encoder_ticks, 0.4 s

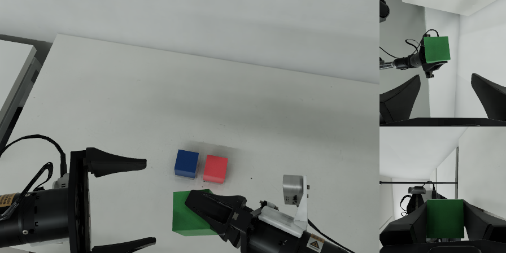R joints 27 63 -50 77 43 -3, 207 -19 324, 29 91 -29, 0 -30 -95, 48. L joints -16 53 -49 -81 54 -98, 190 59 367, 35 -92 -15, 93 36 -2, 87. Camera 135 -16 750, 40 8 -91, 20 -98 0
2358,2767,1482,2925,2540,2019,48,1872,2654,1494,1125,2667,932,87

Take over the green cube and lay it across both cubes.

2386,2853,1360,2583,2524,2227,6,1981,2590,1461,1167,2739,844,88
